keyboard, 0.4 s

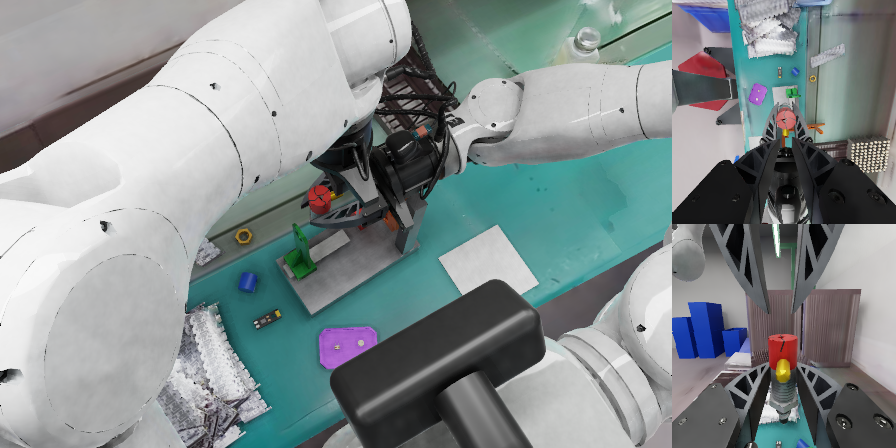R -21 769 310, -88 -1 -48, -48 0 88, 24. L 0 691 320, 0 100 0, -47 0 88, 24. Camera 1071, 0 93 36, 100 0 0

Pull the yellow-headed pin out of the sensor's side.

R> x24 L> d3 f20 w2 q1
